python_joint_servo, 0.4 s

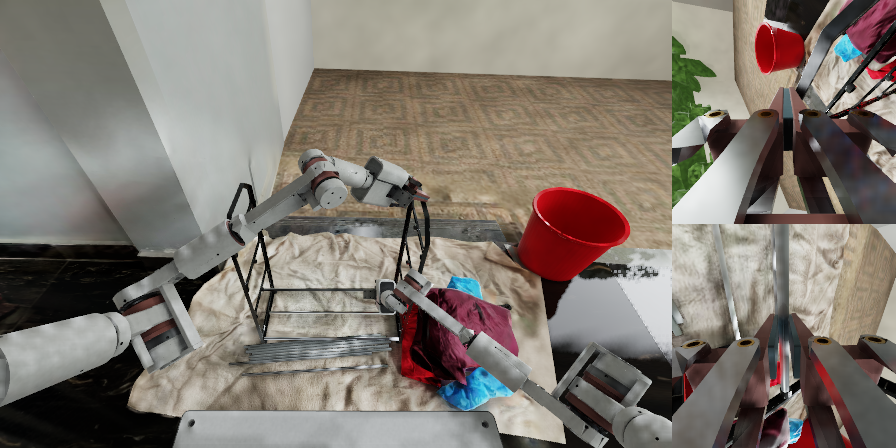R joints 134 -85 -144 -62 8 61 -40, 675 -128 170, 62 -1 -78, 78 0 62, 9. L joints -132 -102 148 -84 -26 58 83, 670 -191 560, 40 -73 -55, -26 48 -84, 0. Torso joints 84. Base. Camera 113 1 1029, 71 0 -71, 0 -100 0
right.servo_j([2.331, -1.476, -2.521, -1.081, 0.141, 1.064, -0.690])
right.gripper.move(0.009)
left.servo_j([-2.307, -1.779, 2.584, -1.468, -0.451, 1.009, 1.449])
left.gripper.move(0.000)
torso.move(0.084)
base.move(0.000, 0.000, 0.000)

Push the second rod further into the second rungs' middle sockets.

right.servo_j([2.321, -1.478, -2.503, -1.082, 0.130, 1.060, -0.703])
right.gripper.move(0.006)
left.servo_j([-2.307, -1.787, 2.590, -1.452, -0.448, 1.007, 1.449])
